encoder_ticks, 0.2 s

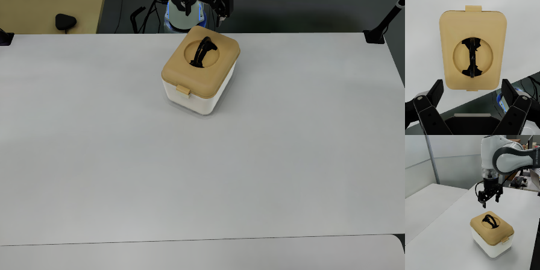R joints -6 -16 16 -113 4 98 32, 467 105 311, 0 0 -100, -40 -92 -1, 89. Camera 1056 124 852, -41 0 -91, -6 100 2
1983,1871,2230,764,2091,3164,2415,89

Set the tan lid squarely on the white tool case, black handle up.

done
